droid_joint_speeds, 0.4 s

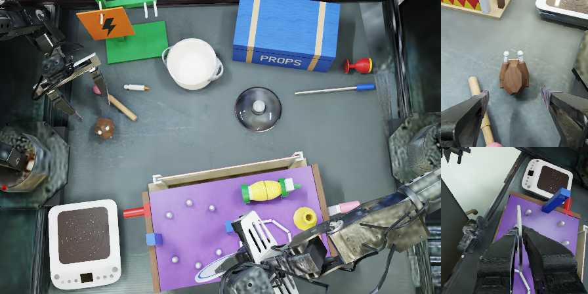R joints 27 3 7 -17 31 8, -224 16 261, -24 73 -64, 88 44 18, 3. L joints 76 12 44 -36 81 158, 123 311 57, -73 -41 -55, -49 87 -1, 63. Camera -163 12 949, 21 1 -98, -2 -100 -1

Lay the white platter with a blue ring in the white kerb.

[0.22, 0.00, -0.03, -0.32, 0.62, 0.58, 1.00, 0.00, 0.00, 0.00, 0.00, 0.00, 0.00, 0.00]
